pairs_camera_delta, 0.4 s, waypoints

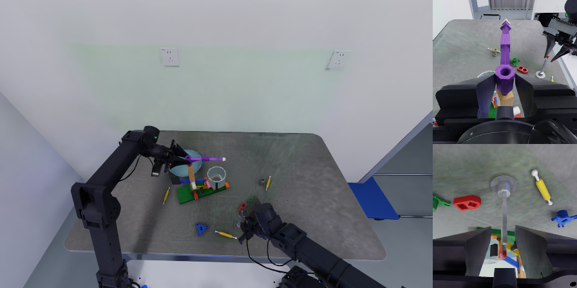R 115 323 735, -41 19 89, -77 45 -45, 28. L -119 67 746, 91 30 29, -1 71 -70, 24. Camera 849, 0 -70 -71

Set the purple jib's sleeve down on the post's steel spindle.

R: position x=+0 y=+0 z=+0 rotation rx=+0.1 ry=+0.0 rz=+0.1 grip=+1 | L: position x=+0 y=+7 z=+7 rotation rx=+0.1 ry=+0.1 rz=+0.0 grip=-24
